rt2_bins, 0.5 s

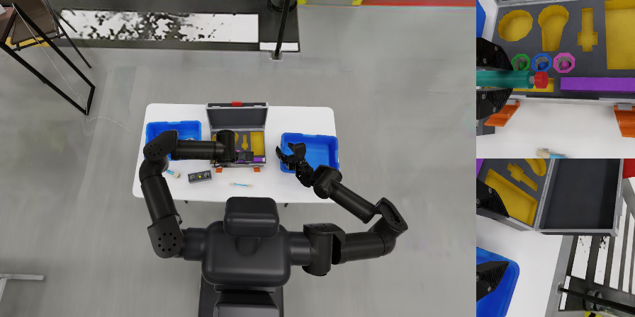R 479 -186 190, 76 29 -57, 36 -93 0, 56. L 417 113 140, 26 10 -96, -96 -5 -27, 23. Camera 26 19 1330, 31 2 -95, 5 -100 0

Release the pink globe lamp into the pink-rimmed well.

0 128 128 128 128 128 128 119 131 130 107 153 173 137 232
